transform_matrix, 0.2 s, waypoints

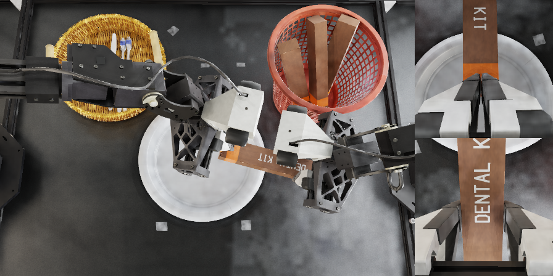R -13 -163 132, 8 30 -95, 97 -24 1, 35. L 17 -40 170, -13 -50 -86, -97 25 0, 0. Camera -155 2 803, 28 -1 -96, 0 -100 1
right matrix: 0.223 0.971 0.082 -0.013 0.923 -0.238 0.304 -0.163 0.315 0.008 -0.949 0.132; gripper: 0.035
left matrix: -0.210 -0.969 -0.128 0.017 -0.830 0.246 -0.501 -0.040 0.517 0.001 -0.856 0.170; gripper: 0.000

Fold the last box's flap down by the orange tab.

right gripper: 0.000
left matrix: -0.209 -0.969 -0.128 0.021 -0.834 0.245 -0.495 -0.022 0.511 0.003 -0.860 0.167
